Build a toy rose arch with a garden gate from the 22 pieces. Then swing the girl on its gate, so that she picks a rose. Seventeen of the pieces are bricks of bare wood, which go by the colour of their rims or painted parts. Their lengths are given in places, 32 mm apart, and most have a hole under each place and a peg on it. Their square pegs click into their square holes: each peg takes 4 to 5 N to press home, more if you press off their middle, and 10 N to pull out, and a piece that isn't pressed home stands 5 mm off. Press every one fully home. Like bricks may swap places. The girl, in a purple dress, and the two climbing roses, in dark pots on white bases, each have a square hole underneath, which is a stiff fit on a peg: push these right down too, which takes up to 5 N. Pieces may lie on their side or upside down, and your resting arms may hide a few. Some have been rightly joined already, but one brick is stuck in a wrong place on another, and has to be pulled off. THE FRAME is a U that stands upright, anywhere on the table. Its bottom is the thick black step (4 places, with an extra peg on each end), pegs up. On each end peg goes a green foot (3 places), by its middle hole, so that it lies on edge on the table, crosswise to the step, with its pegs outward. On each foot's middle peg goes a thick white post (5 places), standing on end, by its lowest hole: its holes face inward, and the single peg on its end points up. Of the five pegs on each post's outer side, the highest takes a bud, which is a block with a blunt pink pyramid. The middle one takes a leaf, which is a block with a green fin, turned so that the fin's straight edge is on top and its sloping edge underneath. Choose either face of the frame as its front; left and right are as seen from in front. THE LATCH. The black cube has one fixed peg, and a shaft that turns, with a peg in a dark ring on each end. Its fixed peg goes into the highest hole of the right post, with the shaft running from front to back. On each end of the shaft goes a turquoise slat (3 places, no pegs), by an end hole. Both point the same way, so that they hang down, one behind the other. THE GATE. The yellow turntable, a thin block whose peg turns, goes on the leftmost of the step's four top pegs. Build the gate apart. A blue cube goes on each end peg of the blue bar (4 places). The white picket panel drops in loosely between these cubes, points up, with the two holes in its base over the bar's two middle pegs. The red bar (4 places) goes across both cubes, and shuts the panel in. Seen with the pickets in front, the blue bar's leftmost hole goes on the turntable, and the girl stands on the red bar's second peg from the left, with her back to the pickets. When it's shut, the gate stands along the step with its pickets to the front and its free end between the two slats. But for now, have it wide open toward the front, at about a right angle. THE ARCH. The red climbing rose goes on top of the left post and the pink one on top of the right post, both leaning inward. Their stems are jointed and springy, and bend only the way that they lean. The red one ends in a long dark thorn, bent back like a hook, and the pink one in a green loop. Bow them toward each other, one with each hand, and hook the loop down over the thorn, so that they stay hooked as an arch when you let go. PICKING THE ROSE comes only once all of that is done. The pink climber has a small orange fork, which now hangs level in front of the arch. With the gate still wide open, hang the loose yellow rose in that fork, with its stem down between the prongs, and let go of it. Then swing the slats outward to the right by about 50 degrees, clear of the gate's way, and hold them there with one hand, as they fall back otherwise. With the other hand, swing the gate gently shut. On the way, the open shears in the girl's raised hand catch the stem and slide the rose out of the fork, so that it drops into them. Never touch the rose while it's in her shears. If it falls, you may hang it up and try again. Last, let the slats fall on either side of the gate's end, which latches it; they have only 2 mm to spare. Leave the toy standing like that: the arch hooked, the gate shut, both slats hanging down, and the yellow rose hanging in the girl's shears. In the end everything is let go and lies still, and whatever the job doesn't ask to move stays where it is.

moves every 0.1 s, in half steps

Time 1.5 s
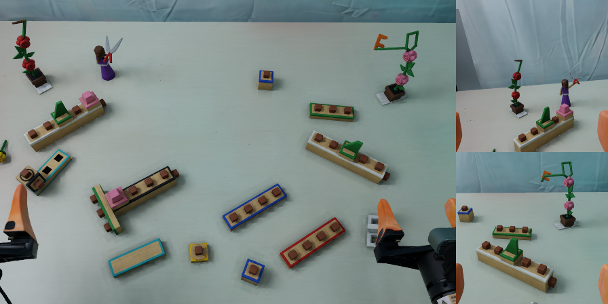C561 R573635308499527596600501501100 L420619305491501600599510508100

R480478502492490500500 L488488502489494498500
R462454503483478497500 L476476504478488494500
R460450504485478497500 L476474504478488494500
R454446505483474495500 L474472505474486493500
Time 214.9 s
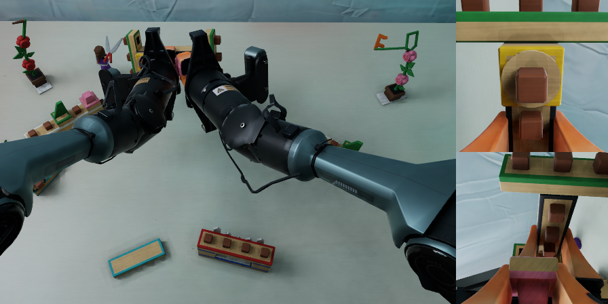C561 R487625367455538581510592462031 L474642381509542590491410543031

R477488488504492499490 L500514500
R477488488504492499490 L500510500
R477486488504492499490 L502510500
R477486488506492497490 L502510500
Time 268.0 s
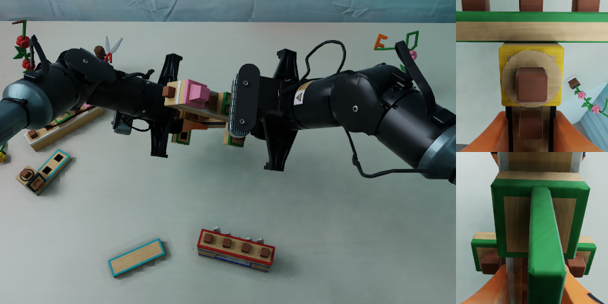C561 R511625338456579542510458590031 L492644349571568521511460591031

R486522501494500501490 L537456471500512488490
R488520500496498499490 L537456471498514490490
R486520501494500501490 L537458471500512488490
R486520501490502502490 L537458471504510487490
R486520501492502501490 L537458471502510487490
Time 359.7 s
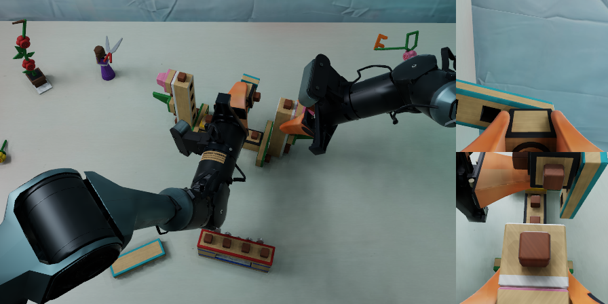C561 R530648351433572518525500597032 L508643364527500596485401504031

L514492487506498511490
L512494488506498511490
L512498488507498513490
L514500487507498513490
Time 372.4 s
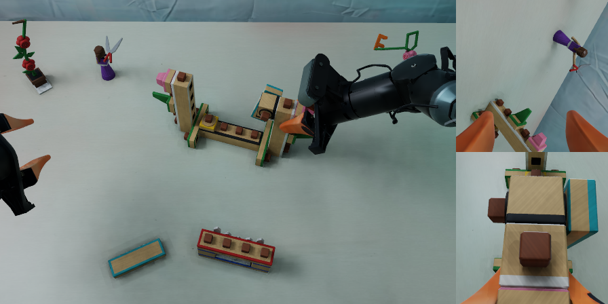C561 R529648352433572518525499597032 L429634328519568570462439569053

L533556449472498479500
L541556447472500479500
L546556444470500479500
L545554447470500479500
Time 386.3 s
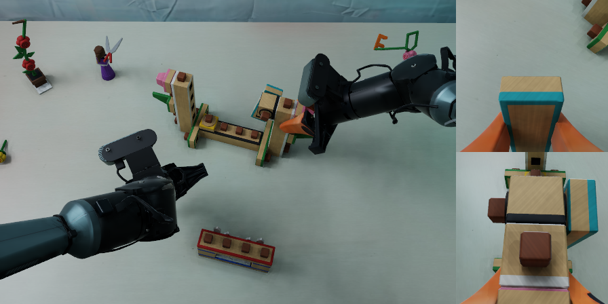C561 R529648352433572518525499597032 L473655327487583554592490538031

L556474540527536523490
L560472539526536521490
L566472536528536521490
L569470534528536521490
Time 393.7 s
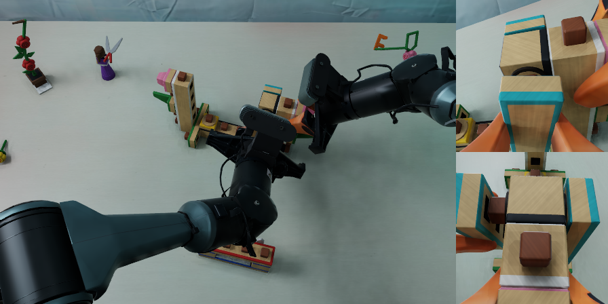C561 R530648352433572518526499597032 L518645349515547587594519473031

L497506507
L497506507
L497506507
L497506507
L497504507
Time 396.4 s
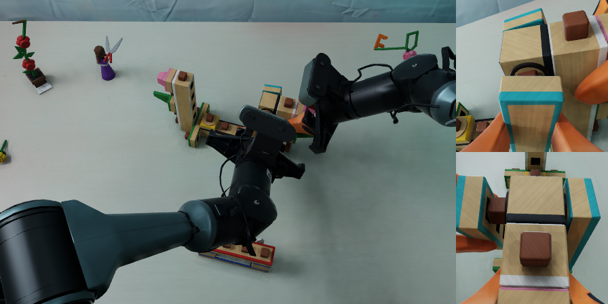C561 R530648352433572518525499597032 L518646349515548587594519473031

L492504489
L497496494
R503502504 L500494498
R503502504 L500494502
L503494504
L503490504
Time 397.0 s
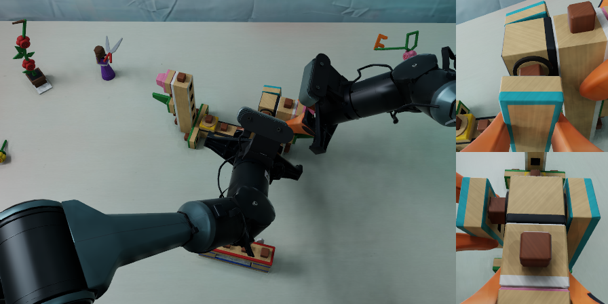C561 R530648352433572518525499597032 L517647349515548586595519473031

L504486501
L502488502
L502490502
L500494502
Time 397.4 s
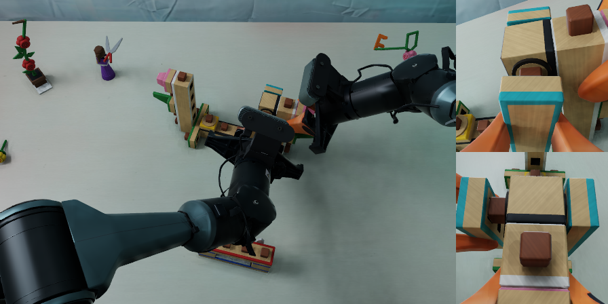C561 R530648352433572518525499597032 L518647349515548586595519473031

L498498502
L498502502
L496504503
L494504503
L492502501
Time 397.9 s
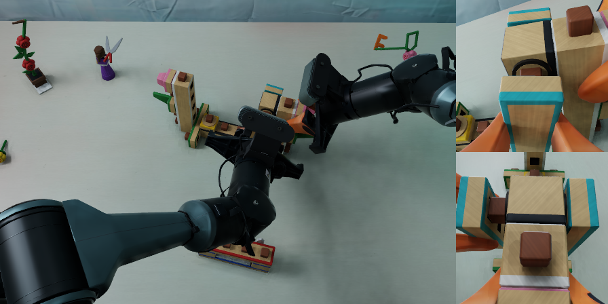C561 R530648352433572518526499597032 L518647349515548587595519473031

L494498501
L496494501
L496492501
L498488500
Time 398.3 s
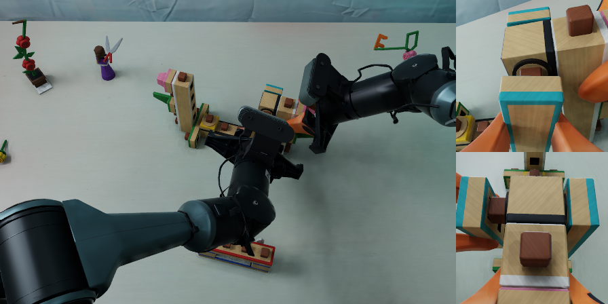C561 R530648352433572518526499597032 L518647349515548587594519473031

L502490500
L506490497
L504494499
L504498499
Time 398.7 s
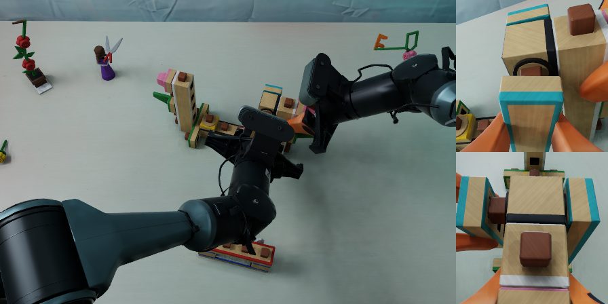C561 R530648352433572518526499597032 L517647349514548586595519474031

L502500500
L502504500
L500502500
hold
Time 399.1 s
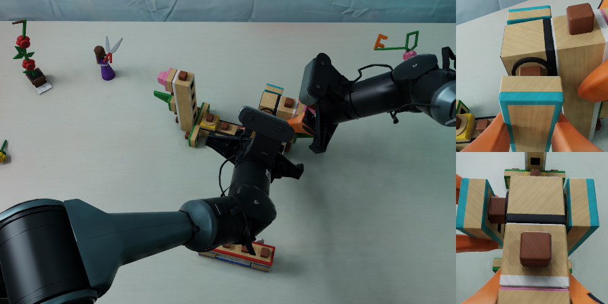C561 R530648352433572519526499597032 L518647350515548586595519473031

L498496498
L498490498
L498494500
L499494504
L498494502
L498494502
L498494502
L498494502
L498494502
L498494502
L498494502
L498494502
L498496502
L498496502
L498496502
L498496502
L498496502
L498496502
L500496502
L500496502
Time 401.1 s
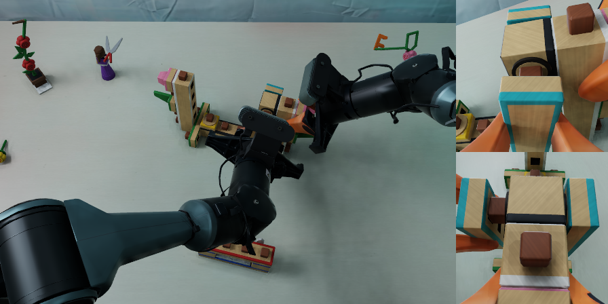C561 R530648352433572519526499597032 L518647350515548586595519473031

L500496502
hold
hold
hold
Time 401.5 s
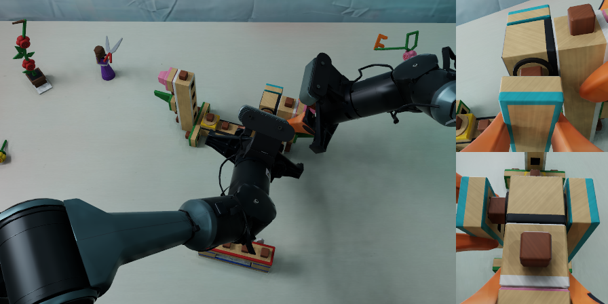C561 R530648352433572519526499597032 L518647350515548587595519473031

hold
hold
L502498489495500487490
L504498481493500473490
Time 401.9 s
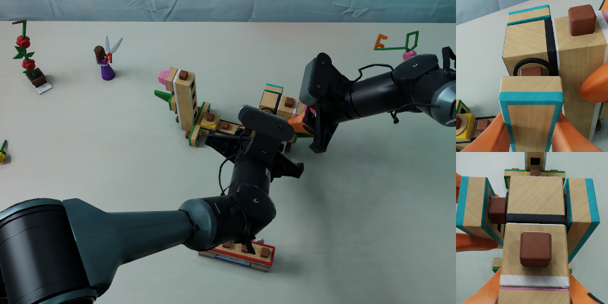C561 R530648352434572519526499597032 L518646350516548586595516474031

L504500481493502475490
L503504483495502485490
L506508487495504495490
L506512489
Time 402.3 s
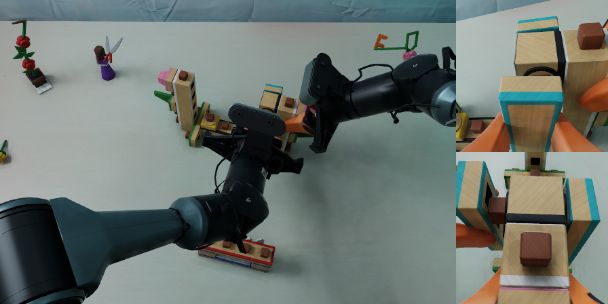C561 R530648352433572519526499597032 L517645350519547586596507475031

L509510492
L509510496
L507514497
L503518495
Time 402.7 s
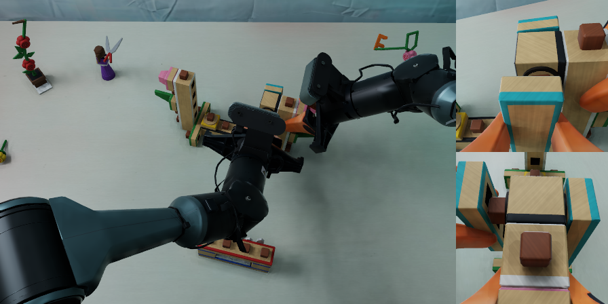C561 R530648352434572519527499596032 L517645350520548586596506474031

L503518495
L503516495
L505512493
L507510493
L509506492
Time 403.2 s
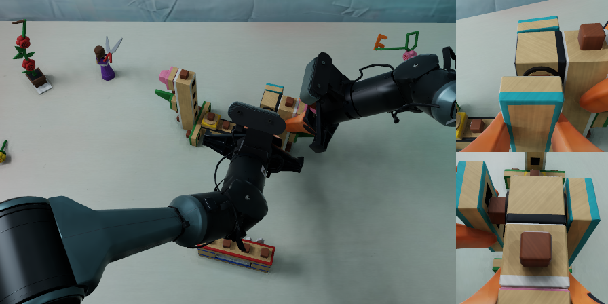C561 R530648353434572519527499596032 L518645350520548586596506474031

L510502490
L512504490
L514506489
L513510491
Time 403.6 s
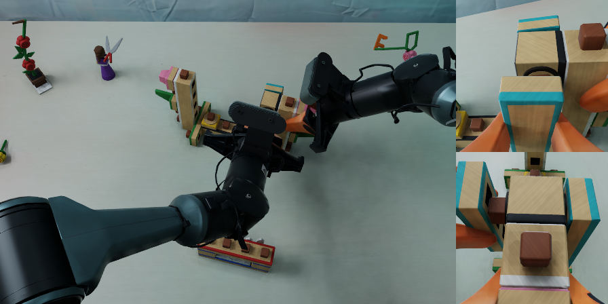C561 R530648353434572519527499596032 L518645350519548585597506475031

L509514492
L507516493
L507520493
L503516493
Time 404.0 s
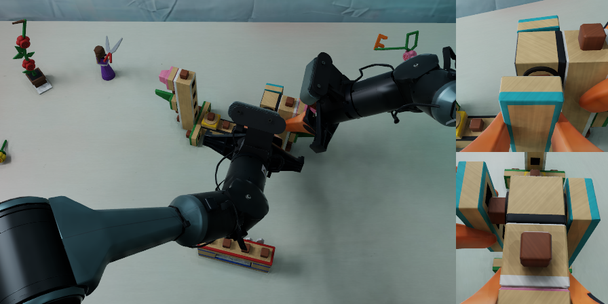C561 R530648353434572519527499596032 L518645350520548585597506475031

L497514494
L501510494
L503508493
L505504493
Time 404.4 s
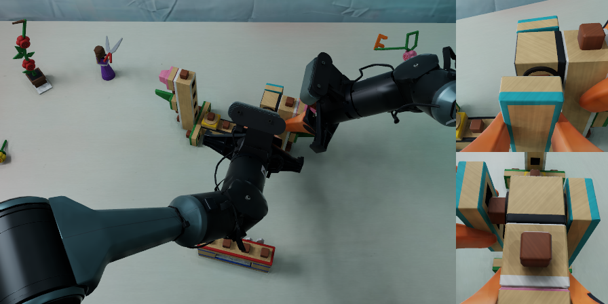C561 R530648353434572519527499596032 L518645350520548586596506474031

L506500491
L506502491
L507504493
L507508493
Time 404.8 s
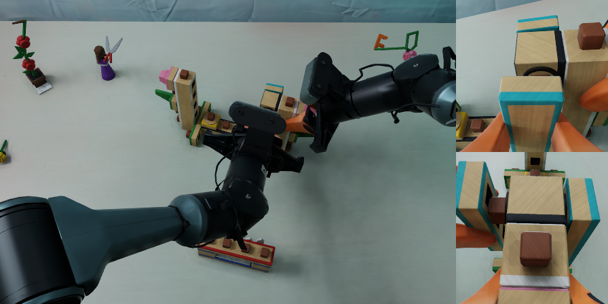C561 R530648353434572519527499596032 L518645350520548585596507474031

L505514493
L507512495
L507510495
L507510495
L507510495
L507510495
L507510495
L507510495
L507510495
L507510495
L507510495
L508512486496504489490
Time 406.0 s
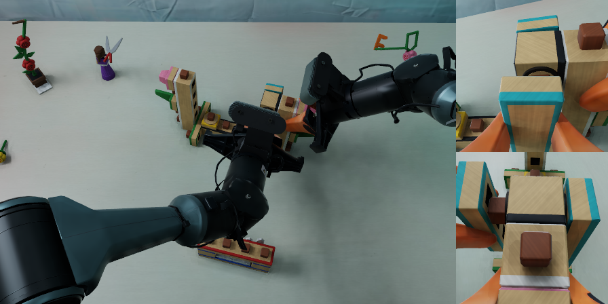C561 R530648353434572519526499596032 L518645350520548585596506474031

L510512476486502482490
L510512478487502484490
L508512480490504492490
L506512480493504497490
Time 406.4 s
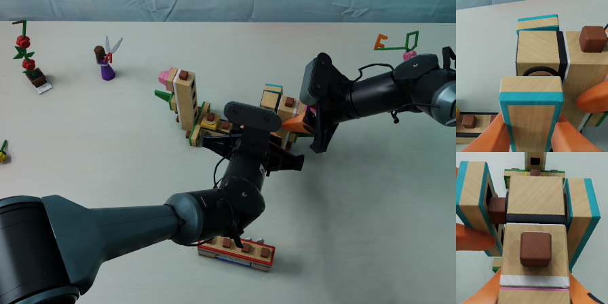C561 R530648352434572519526498597032 L518645350522550584597499475031

L507512482496504499490
L507512482
L507510482
L507510482496504499490
L507512482496504499490
L507512482
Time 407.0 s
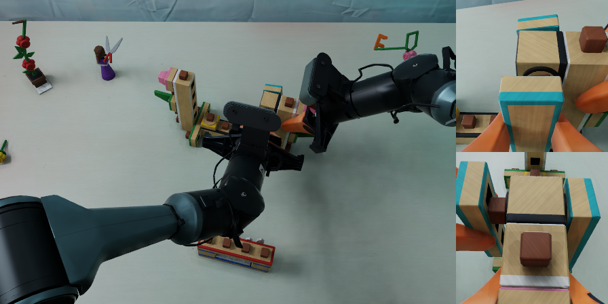C561 R530648352434572519526499597032 L518645350523550584597498475031

L507512482
L507512482
L507512482
L507510484
L508510486
L504508489
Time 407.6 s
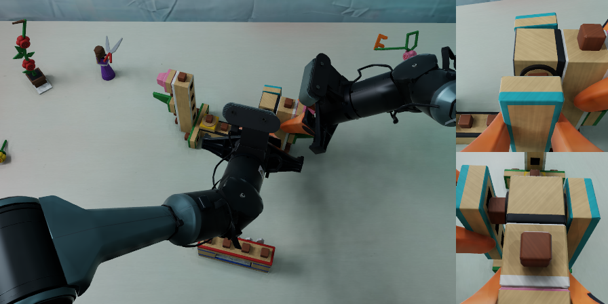C561 R530648352433572518525499597032 L518646349523550583597497474031

R503500504 L503506493
R503500504 L503506493
R503500506 L501504494
R503500506 L501504496
R503500506 L501504496
R503500504 L501504496
R503500506 L501504496
R503500504 L501504496
R503500504 L501504496
R503500506 L501504496
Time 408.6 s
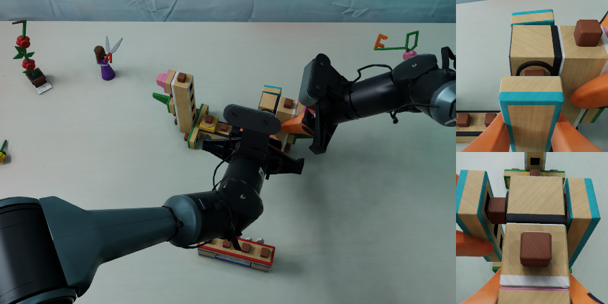C561 R530648352433572518525499597032 L518646348524551583596498474031

R503500504
R503500504
R503500504
R503500504
R503500504 L498500502
R503500504 L498500502500500502490
R503500504
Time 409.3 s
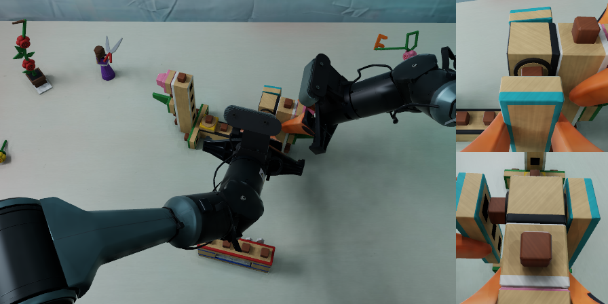C561 R530648352433572518525499597032 L518647348524551583596497474031

R503500504
R503500504
R503500504
R503500504
R503500504
R503500504
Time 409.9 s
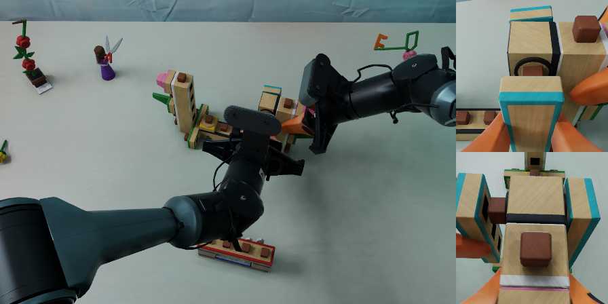C561 R530648352433572518525499597032 L518647348524551582596498474031

R503500504
R503500504
R503500504
R503500504
hold
L507498505497500493490
L505498505497500493490
L507498503497500494490
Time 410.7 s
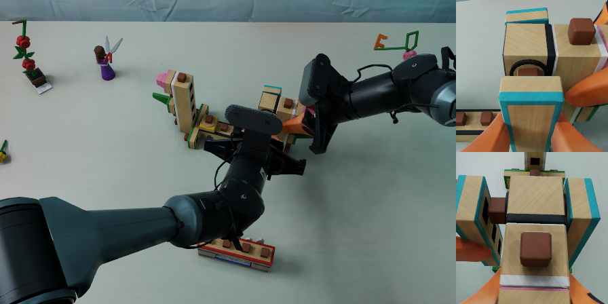C561 R530648352433572518525499597032 L519646348525552582596497473031

hold
hold
hold
hold
hold
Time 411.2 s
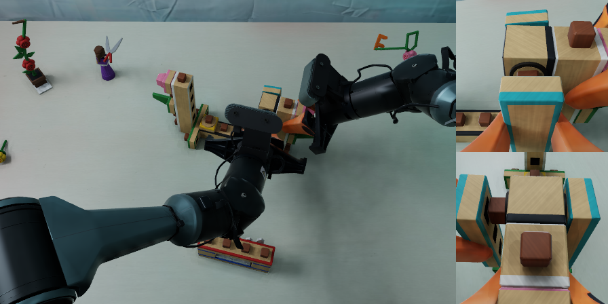C561 R530648352433572518525499597032 L519646348525552582596496473031

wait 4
L500500498
L499500496500500502490
hold
hold
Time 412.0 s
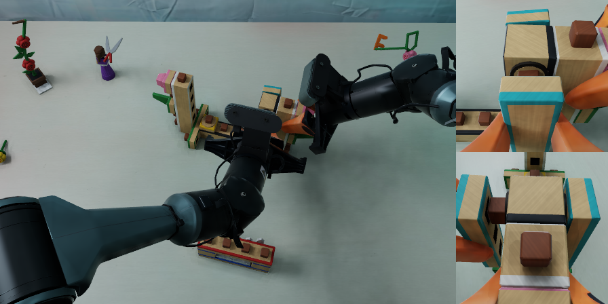C561 R530648352433572518525499597032 L519646348525552582596495474031

hold
hold
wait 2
L499500504501500494490
L502498510494498491490
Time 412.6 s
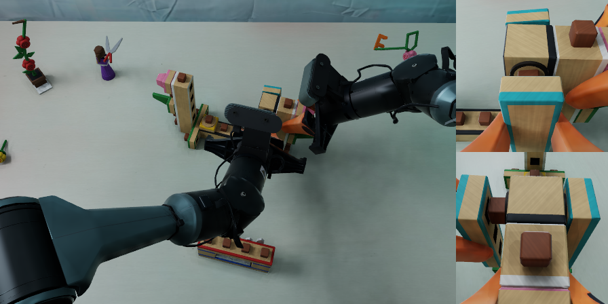C561 R530648352433572518525499597032 L519646348525552582596495474031

L503498507494500491490
L505498505497500493490
L503498506
L501496506
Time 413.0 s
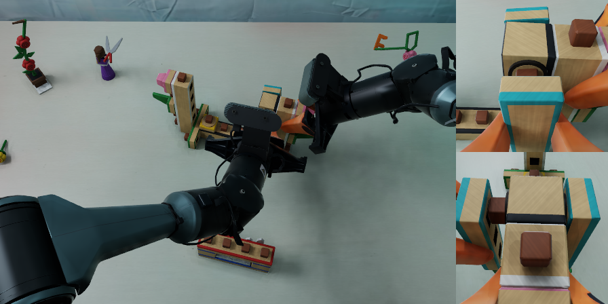C561 R530648352433572518526500597032 L519647348526553581596493474031

L501496506
L501496506
L501496506
L501496506
L501496504
L501496504
L500496502
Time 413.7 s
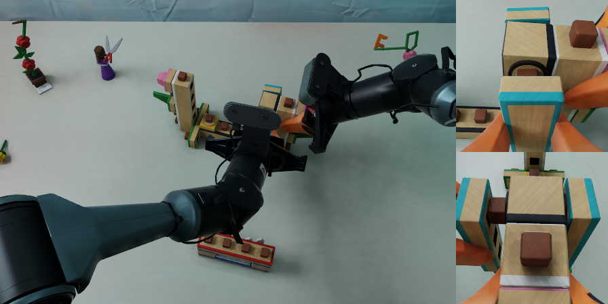C561 R530648352433572518526499597031 L520647349527553580596491474031

L500496502
hold
L500498502
L500500500500502502490
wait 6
L501498504500500498490
L501498504
hold
hold
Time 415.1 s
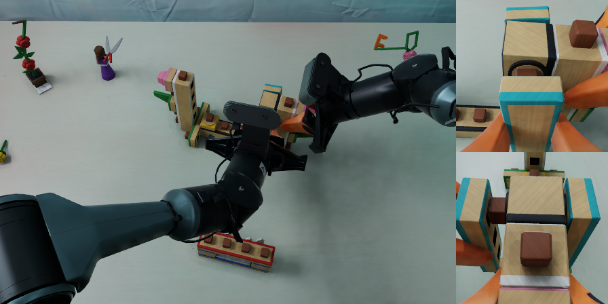C561 R530648352434572519526499597031 L520647349527554580596491473031

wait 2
L497500494
L495500483498500500490
L494500477
L494502479
L494506481
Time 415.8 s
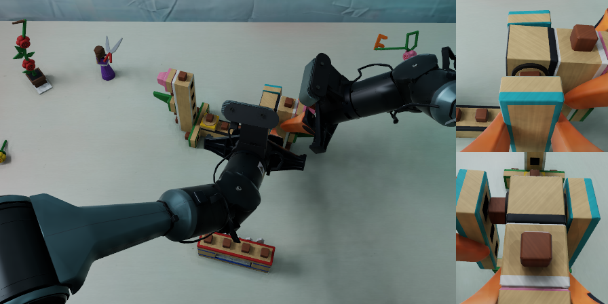C561 R530648352433572519525498597031 L519646348528553580596490473031

L495508485
L497508484
L497506484
L497506484
L497506486
L497506486
L497506486
L497506484
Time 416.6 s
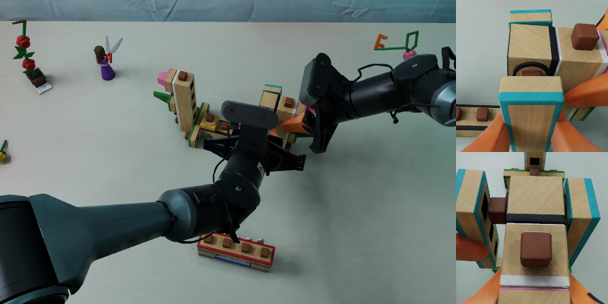C561 R530648352433572519525498597031 L519646348527554580596490474031

L497506484
L498506488
L498504490
L498504490
L498504490
L498504490
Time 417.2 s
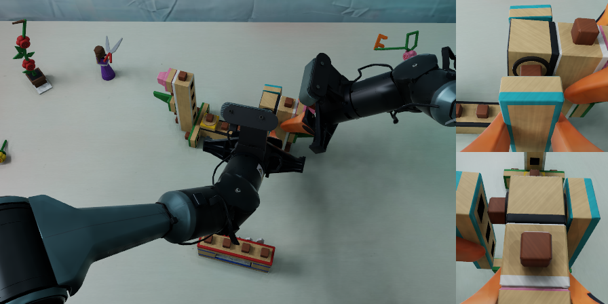C561 R530648352433572519526499597031 L519646347527554579596490474031

L499502492
L497500496
hold
hold
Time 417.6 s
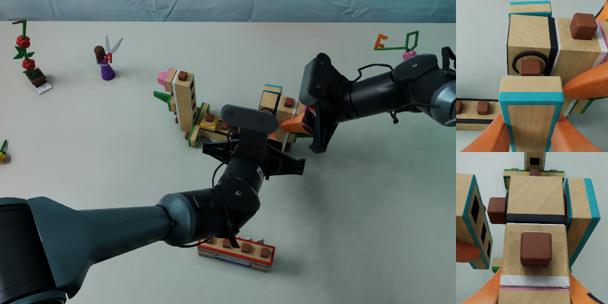C561 R530648352433572519526499597031 L519646347527554580596491474031

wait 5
L492486491501498504490
L483472483501498506490
L468450471496498509490
L457436465487498509490
